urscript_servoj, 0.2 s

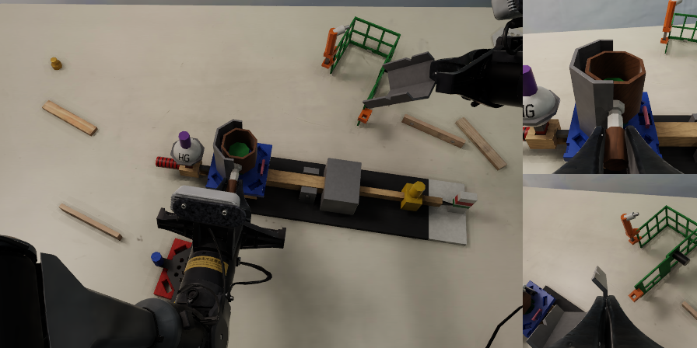R joints -6 78 -55 54 45 -51, 359 -203 255, 61 50 -61, 37 -86 -34, 2. L joints -73 106 -30 -69 -63 17, 270 54 107, 93 -16 -33, -17 -99 0, 15. Camera -4 23 705, 44 -2 -90, -1 -100 1
servoj([-0.0961, 1.3578, -0.9570, 0.9481, 0.7927, -0.8854]) # right
rq_move(250) # right
servoj([-1.2664, 1.8570, -0.5264, -1.1987, -1.0984, 0.3029]) # left
rq_move(218) # left

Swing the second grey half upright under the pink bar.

servoj([0.0605, 1.4840, -0.9313, 1.1184, 0.7360, -1.0445]) # right
rq_move(255) # right
rq_move(255) # left
